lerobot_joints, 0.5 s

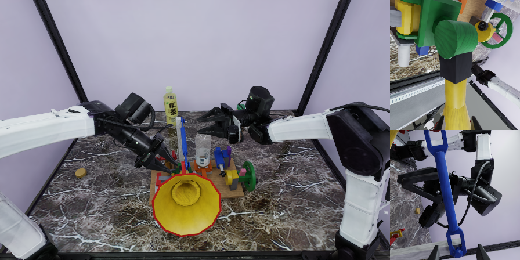R joints 34 111 70 49 -76 -70, 295 -22 269, -32 95 5, 23 3 97, 36. L joints -42 91 75 -46 42 -74, 203 68 194, -19 -73 -66, 44 -66 61, 26. Camera -171 -6 653, 76 1 -65, 0 -100 -1
{"right_j1.pos": 34.2, "right_j2.pos": 111.0, "right_j3.pos": 70.0, "right_j4.pos": 49.2, "right_j5.pos": -76.5, "right_j6.pos": -69.7, "right_grip.pos": 37, "left_j1.pos": -41.6, "left_j2.pos": 91.4, "left_j3.pos": 75.1, "left_j4.pos": -46.0, "left_j5.pos": 41.6, "left_j6.pos": -73.7, "left_grip.pos": 27}

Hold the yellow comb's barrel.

{"right_j1.pos": 29.1, "right_j2.pos": 96.0, "right_j3.pos": 69.6, "right_j4.pos": 12.0, "right_j5.pos": -74.6, "right_j6.pos": -75.6, "right_grip.pos": 41, "left_j1.pos": -41.2, "left_j2.pos": 95.0, "left_j3.pos": 87.3, "left_j4.pos": -63.7, "left_j5.pos": 27.9, "left_j6.pos": -59.0, "left_grip.pos": 0}
